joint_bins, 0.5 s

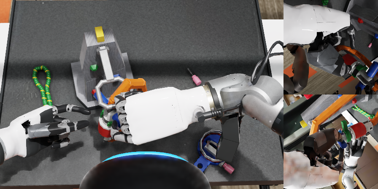R joints -72 -62 70 -3 -79 -28 -52, 256 33 203, 31 62 -72, -63 70 33, 14, tips 5 88 180, -5 119 178, -14 82 116, -32 84 115, -51 89 116. L joints -6 63 -7 -7 -70 37 -24, 277 98 163, 16 -98 11, -70 -4 72, 42, tips -3 -68 185, -12 -128 180, -21 -81 116, -38 -83 114, -56 -87 113. Camera 2 17 861, 42 -3 -91, -1 -100 3

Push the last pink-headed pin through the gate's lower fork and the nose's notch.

128 128 128 128 128 128 128 0 128 128 128 128 128 128 128 128 128 128 128 128 128 128 128 176 103 130 97 194 56 155 150 128 131 128 128 125 128 128 128 128 128 128 128 128 128 128
